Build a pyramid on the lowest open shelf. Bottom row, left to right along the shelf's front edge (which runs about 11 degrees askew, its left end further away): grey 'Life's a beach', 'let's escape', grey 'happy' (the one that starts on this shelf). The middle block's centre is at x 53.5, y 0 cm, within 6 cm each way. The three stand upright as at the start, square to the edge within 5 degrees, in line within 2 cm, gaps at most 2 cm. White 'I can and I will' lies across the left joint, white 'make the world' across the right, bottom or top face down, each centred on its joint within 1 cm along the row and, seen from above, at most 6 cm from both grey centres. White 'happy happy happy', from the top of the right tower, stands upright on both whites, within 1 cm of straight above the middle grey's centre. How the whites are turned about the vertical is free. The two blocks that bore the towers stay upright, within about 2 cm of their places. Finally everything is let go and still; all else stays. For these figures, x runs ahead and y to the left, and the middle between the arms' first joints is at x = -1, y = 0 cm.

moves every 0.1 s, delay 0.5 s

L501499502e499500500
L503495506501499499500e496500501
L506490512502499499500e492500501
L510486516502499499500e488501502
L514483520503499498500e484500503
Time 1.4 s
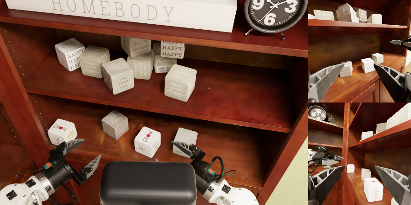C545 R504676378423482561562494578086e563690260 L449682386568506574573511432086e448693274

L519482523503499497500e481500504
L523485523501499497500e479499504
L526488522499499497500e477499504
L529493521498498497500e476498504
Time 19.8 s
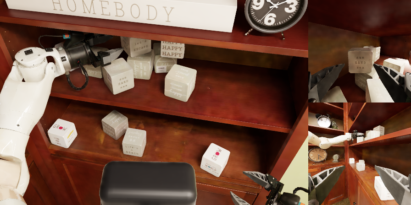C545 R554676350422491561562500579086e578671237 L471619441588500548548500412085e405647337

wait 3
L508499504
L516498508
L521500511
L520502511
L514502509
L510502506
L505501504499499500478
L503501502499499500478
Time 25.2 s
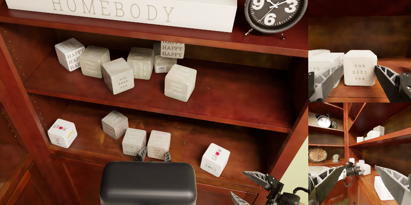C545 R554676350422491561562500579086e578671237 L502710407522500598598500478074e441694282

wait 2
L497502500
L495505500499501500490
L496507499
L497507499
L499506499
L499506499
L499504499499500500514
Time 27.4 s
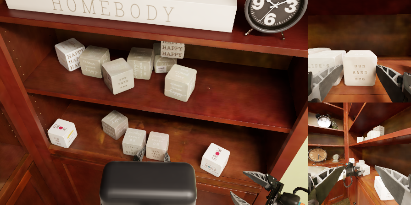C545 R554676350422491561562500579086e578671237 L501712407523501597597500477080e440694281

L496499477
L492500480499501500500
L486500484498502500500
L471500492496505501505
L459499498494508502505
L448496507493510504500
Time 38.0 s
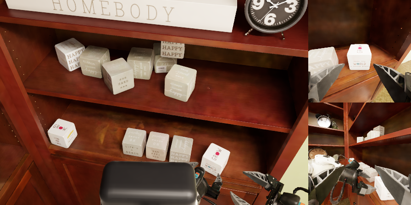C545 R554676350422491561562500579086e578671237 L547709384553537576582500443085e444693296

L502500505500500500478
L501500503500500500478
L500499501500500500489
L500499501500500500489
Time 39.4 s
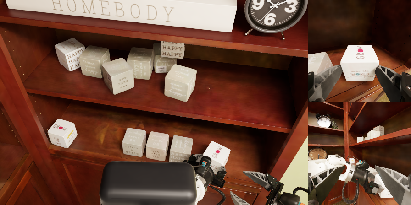C545 R554676350422491561562500579086e578671237 L550707392550540577583502445075e451691302

L447493515501488498490
L442496513501487499490
L448502511501488499490
L458505508501490500490
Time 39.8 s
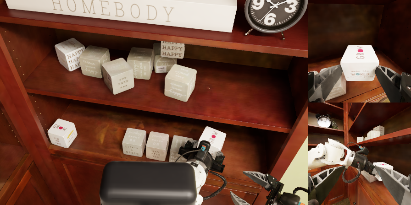C545 R554676350422491561562500579086e578671237 L544691396543539581588502453075e454691302

L469509505500493500490
L479509504499495499490
L489506502
L496501501
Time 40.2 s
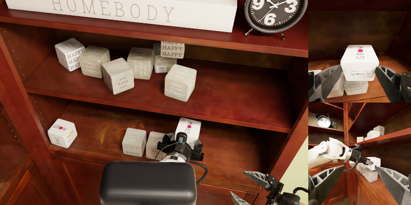C545 R554676350422491561562500579086e578671237 L524688402529537588595501468075e449692298

hold
hold
L499503499
L499506498
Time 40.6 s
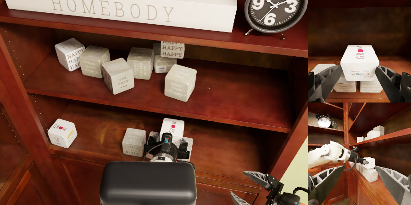C545 R554676350422491561562500579086e578671237 L513691405521538590597500477075e446693295

L499508498
L500506499
L500504499
L501504499
L501503499500501501514
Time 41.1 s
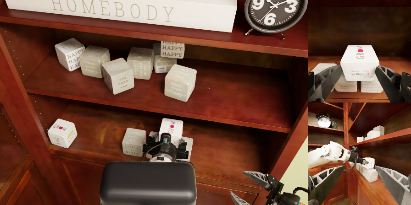C545 R554676350422491561562500579086e578671237 L512692405521538590598500478075e445693295

L501503499500501501511
L500502500500500501508
hold
hold
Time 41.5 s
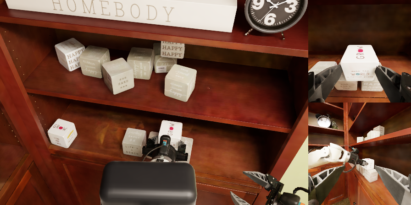C545 R554676350422491561562500579086e578671237 L512694404521538590598500478075e445693294

hold
hold
L499497493
L498494487
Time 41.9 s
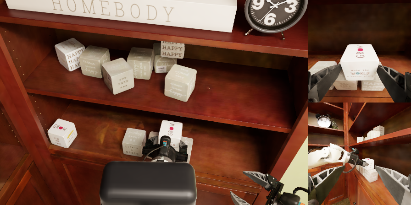C545 R554676350422491561562500579086e578671237 L512695404521538590597500478085e444693294

L497492480
L495491477
L489494480499498499500
L482497485500496499500
L465504493500491500500
L451508498500487501500
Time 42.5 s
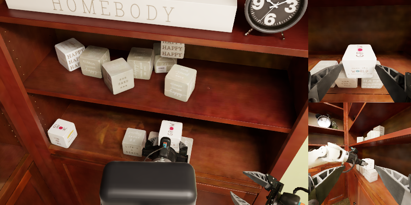C545 R554676350422491561562500579086e578671237 L511692400520538590597501478085e443693291

L441511505500484501500
L438512510500483500500
L437512516500481501500
L439513520499480501500
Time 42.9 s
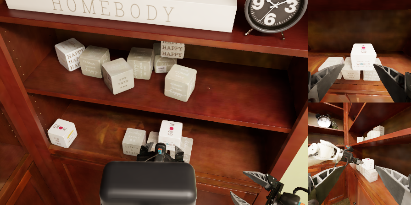C545 R554676350422491561562500579086e578671237 L505690395517537591598500482085e441694285

L442510525499480501500
L442508528500479501500
L444506529500478500500
L447505528499478500500
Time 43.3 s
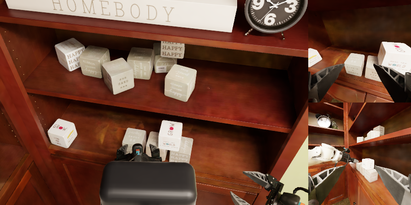C545 R554676350422491561562500579086e578671237 L479695399491537592600501509085e439694282

L450503525498478499500
L453503521498477498500
L458503517499477497500
L462503513498478497500
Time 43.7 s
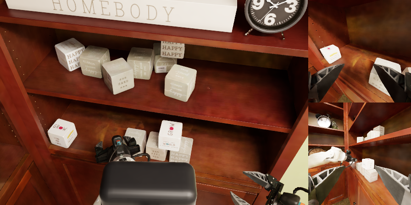C545 R554676350422491561562500579086e578671237 L455699411463538585592503538085e444693289

L468504509498480497500
L474505506499480497500
L481506503499483497500
L486505503499486497500
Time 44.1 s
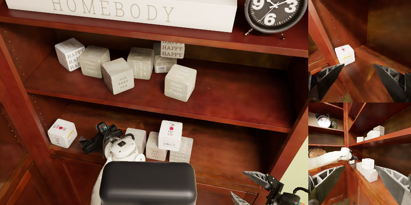C545 R554676350422491561562500579086e578671237 L436701420439541568575502566085e453690303

L489506501500488497500
L491505501500490498500e511486517
L493505500499491498500e511487514
L496506500500492497500
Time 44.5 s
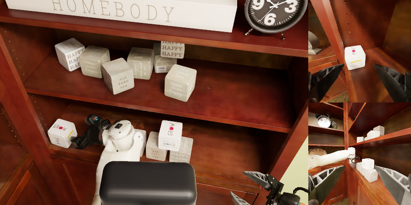C545 R554676350422491561562500579086e578671237 L425703423424545547553502584085e459684315

L497503500500495499500
hold
hold
hold
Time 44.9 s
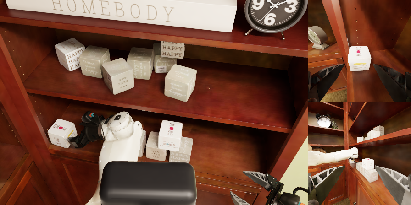C545 R554676350422491561562500579086e578671237 L421705423419547535540501592085e462679323

hold
L490506504
L481512508
L476513507
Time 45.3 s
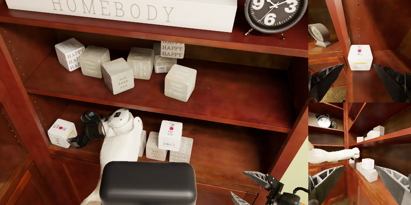C545 R554676350422491561562500579086e578671237 L421706423418548531536501593085e462677326

L479511506
L485508505
L489505503
L495502501500500499478
L497501500501500499478e504499500
